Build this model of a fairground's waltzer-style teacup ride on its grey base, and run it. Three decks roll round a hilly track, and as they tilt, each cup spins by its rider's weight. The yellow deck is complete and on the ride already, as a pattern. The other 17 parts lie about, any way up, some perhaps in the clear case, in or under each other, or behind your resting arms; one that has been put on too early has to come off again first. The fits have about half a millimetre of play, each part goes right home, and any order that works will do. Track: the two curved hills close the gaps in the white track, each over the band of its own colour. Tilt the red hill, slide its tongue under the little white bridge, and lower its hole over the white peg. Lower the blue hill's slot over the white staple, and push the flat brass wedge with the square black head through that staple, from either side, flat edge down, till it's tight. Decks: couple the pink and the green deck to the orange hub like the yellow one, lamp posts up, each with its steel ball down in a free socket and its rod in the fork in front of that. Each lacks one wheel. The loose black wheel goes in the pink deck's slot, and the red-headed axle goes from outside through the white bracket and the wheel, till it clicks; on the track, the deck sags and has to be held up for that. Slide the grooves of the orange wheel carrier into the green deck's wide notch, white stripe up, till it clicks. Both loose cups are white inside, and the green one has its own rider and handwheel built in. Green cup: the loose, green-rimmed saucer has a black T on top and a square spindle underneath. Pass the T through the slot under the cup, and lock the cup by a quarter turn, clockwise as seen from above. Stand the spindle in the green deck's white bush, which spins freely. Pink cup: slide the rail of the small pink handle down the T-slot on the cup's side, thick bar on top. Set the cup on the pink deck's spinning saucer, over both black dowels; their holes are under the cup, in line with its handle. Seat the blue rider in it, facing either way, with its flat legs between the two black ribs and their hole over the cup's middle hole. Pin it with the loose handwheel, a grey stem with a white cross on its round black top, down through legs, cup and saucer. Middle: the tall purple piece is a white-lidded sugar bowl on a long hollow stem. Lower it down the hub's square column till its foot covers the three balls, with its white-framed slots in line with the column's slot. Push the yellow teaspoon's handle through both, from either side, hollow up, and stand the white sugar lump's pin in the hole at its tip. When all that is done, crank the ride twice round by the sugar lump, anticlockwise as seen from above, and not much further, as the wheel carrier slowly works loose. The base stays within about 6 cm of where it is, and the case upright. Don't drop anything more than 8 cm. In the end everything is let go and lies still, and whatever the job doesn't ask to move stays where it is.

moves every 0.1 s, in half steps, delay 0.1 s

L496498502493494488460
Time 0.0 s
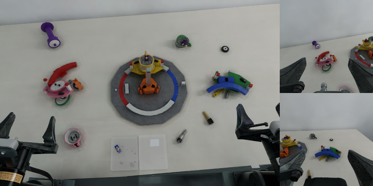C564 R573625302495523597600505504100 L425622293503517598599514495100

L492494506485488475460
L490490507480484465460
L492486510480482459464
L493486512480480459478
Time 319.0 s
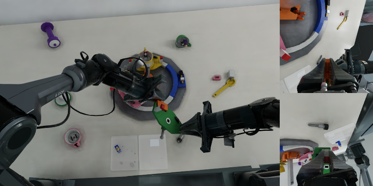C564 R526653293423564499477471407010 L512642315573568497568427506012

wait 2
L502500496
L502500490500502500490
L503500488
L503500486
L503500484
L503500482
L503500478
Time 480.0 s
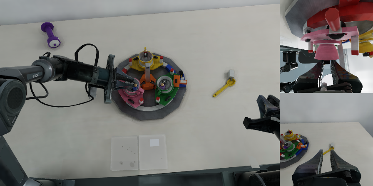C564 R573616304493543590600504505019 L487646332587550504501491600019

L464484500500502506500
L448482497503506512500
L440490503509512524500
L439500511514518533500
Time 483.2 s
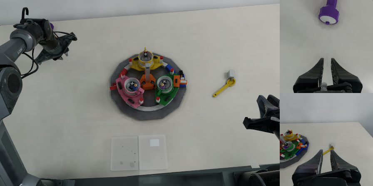C564 R573616304493543590600504505019 L416659371490595531577487563019

L455470560523514527500
L459472558523514525500
L463474556523514525500
L465474558523514523500
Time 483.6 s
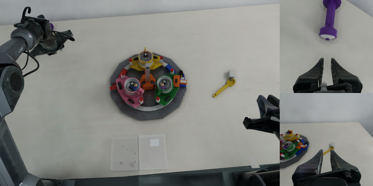C564 R573616304493543590600504505019 L410658377481590539582493556019

L471474553521512519500
L478478547517508513500
L484482541516506509500
L486484539514504507500
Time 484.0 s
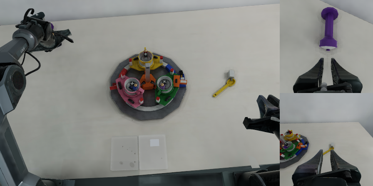C564 R573616304493543590600504505019 L406658382476586544586498551019

L488486537514504507500
L488484535514506507500
L488484535514506507500
L488484535514504507500
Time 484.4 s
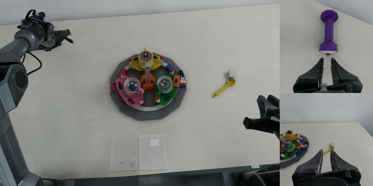C564 R573616304493543590600504505019 L404660384474585546587499550019

L492480532514504507500
L495478526512504505500
L499476524512502503500
L499476522512502503500
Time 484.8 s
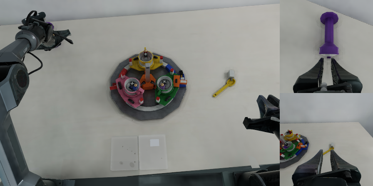C564 R573616304493543590600504505019 L403661386473584547587501549019

L499476522512502503500
L499476522512502503500
L499478518510502500500
L501484512506502500500
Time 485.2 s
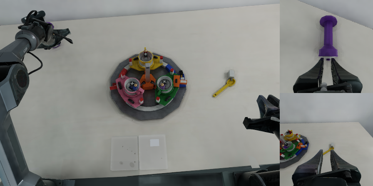C564 R573616304493543590600504505019 L403660387473583550588500548019

L500490506
L500492504
L500496502
hold
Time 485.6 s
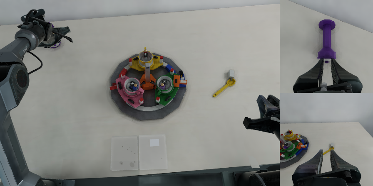C564 R573616304493543590600504505019 L403658389473582551588499548019

hold
hold
L500498498500500500540
L500498498500500500540
L500498500500500500531
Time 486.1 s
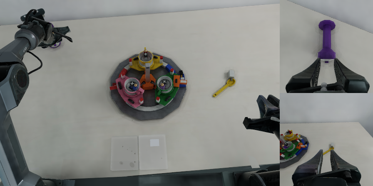C564 R573616304493543590600504505019 L403658389473581551588499548043

L500500498500500500511
hold
hold
hold
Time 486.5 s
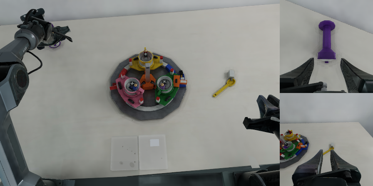C564 R573616304493543590600504505019 L403658389473581552588499548064

hold
L496518508
L491530514502498502500
L489532515
L489534517
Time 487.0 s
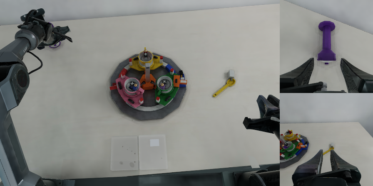C564 R573616304493543590600504505019 L402659390473581552588499548064

L489528517
L491522516
L493520514
L495520514
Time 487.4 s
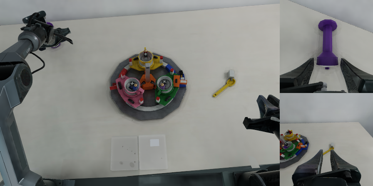C564 R573616304493543590600504505019 L401663392472581552588499548064

L495520514500502502500
L495520512
L494520510
L494518510
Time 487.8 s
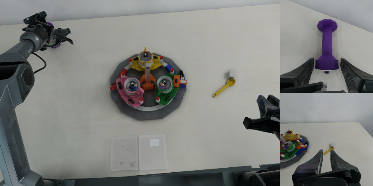C564 R573616304493543590600504505019 L400665393472580553587499548064

L496514508
L498510504
L500508504
L500508504
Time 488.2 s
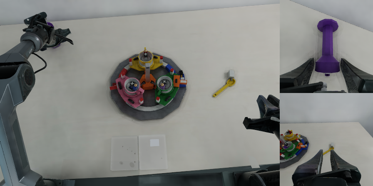C564 R573616304493543590600504505019 L400666394472580553588499548064

L500508502
L500506500
hold
hold
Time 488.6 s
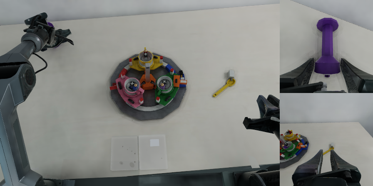C564 R573616304493543590600504505019 L400667394472580552588499548064

L500500500500500500460
L500500500500500500460
L500498500500500500460
L500498500500500500460
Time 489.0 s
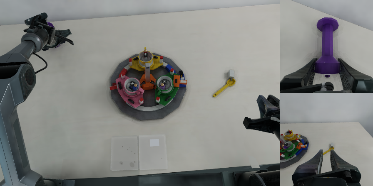C564 R573616304493543590600504505019 L400667394472580552588499548050

L500500500500500500460
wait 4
L500488500
L500478500
L500456498
